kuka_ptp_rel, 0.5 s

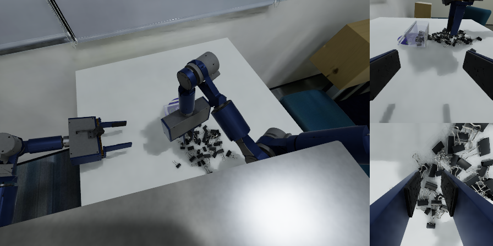R joints -65 106 63 -94 -2 123 10, 409 -94 56, 1 -1 -100, 34 -94 1, 27. L joints -94 -86 98 -103 -70 81 69, 464 124 85, 11 -93 -35, -99 -12 0, 86. Torso joints 495. Base. Head -14 58. Camera 117 -14 655, 51 -13 -85, -24 -97 0

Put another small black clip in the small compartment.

R: PTP_REL {A1 -2.50, A2 0.83, A3 -3.55, A4 -1.52, A5 0.00, A6 0.25, A7 0.18}
R: GRIP(26.5)
